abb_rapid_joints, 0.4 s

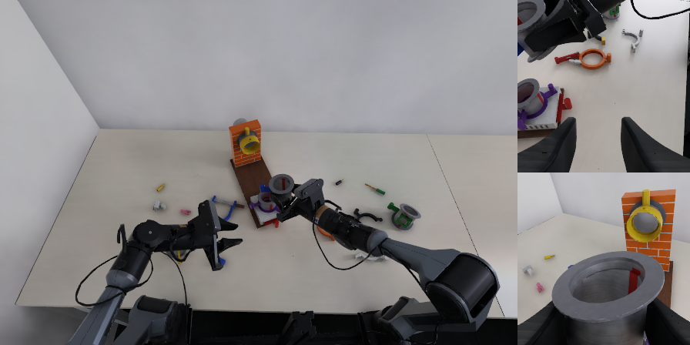R joints 31 84 -37 -15 -27 22, 313 -13 212, 67 69 -29, 67 -72 -18, 56. L joints -12 51 -33 -58 58 89, 169 111 239, 30 -78 -56, -94 -33 -4, 33. Camera -117 41 929, 57 2 -82, 3 -100 0
T_ROB_R: MoveAbsJ [31.4,84.5,-37.2,-15.0,-27.2,22.2], vmax, fine, tool0;
T_ROB_R: g_MoveTo 55.7;
T_ROB_L: MoveAbsJ [-11.7,51.4,-33.0,-58.3,58.2,89.0], vmax, fine, tool0;
T_ROB_L: g_MoveTo 32.6;

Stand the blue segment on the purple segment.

T_ROB_R: MoveAbsJ [32.4,78.7,-27.8,-29.8,-38.3,16.1], vmax, fine, tool0;
T_ROB_R: g_MoveTo 44.6;
T_ROB_L: MoveAbsJ [-12.4,49.3,-30.0,-60.2,59.9,97.5], vmax, fine, tool0;
T_ROB_L: g_MoveTo 33.1;
